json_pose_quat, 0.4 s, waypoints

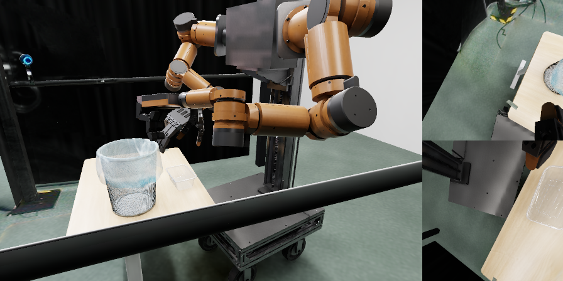R 389 -88 215, -26 -2 -97, -83 51 22, 150, tips -93 -47 167, -184 -206 115, -160 -231 111, -38 -90 39, -19 -109 35. L 591 209 376, -5 4 -100, 83 -55 -6, 58, tips -95 73 150, -108 131 153, -85 151 150, -38 90 38, -18 109 35. Base. Camera 892 979 659, -49 -80 -34, -86 52 0
{"right": {"position": [0.389, -0.088, 0.215], "rotation": [0.118, 0.492, -0.861, -0.058], "gripper": 0.150, "thumb": [-0.093, -0.047, 0.167], "index": [-0.184, -0.206, 0.115], "middle": [-0.160, -0.231, 0.111], "ring": [-0.038, -0.090, 0.039], "little": [-0.019, -0.109, 0.035]}, "left": {"position": [0.591, 0.209, 0.376], "rotation": [0.027, -0.880, -0.473, 0.011], "gripper": 0.058, "thumb": [-0.095, 0.073, 0.150], "index": [-0.108, 0.131, 0.153], "middle": [-0.085, 0.151, 0.150], "ring": [-0.038, 0.090, 0.038], "little": [-0.018, 0.109, 0.035]}, "base": [0.000, 0.000, 0.000]}

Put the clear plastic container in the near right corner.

{"right": {"position": [0.392, -0.088, 0.129], "rotation": [0.061, 0.513, -0.855, -0.048], "thumb": [-0.094, -0.047, 0.167], "ring": [-0.038, -0.090, 0.038], "little": [-0.019, -0.109, 0.034]}, "left": {"position": [0.592, 0.209, 0.376], "rotation": [0.027, -0.880, -0.474, 0.011], "gripper": 0.057, "thumb": [-0.094, 0.073, 0.149], "ring": [-0.038, 0.090, 0.037]}, "base": [0.000, 0.000, 0.001]}
